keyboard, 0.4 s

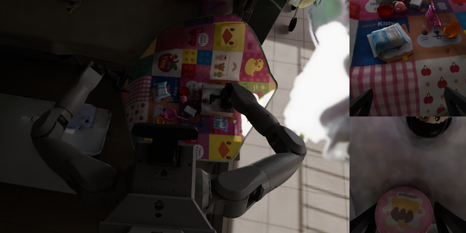R 317 1292 564, 1 100 0, 4 0 100, 67. L -278 1174 637, 75 65 -14, -19 0 -98, 89. Camera 1322, 0 94 35, 100 0 0

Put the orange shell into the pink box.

R> a9 r52 s3 q1
